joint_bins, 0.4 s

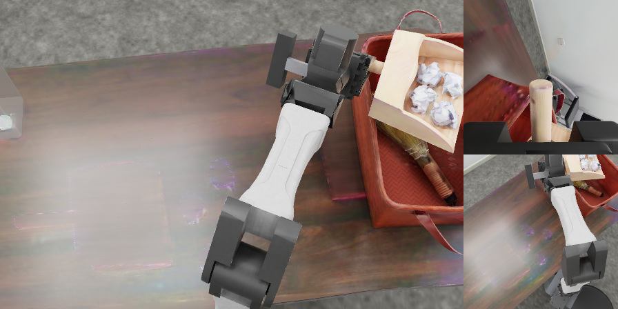R joints -47 105 87 -19 6 -92, 321 -427 222, 48 -65 -59, 44 -40 80, 19. Camera -55 8 1050, 36 -16 -92, -41 -91 0

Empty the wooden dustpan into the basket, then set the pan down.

113 138 156 113 89 165 0
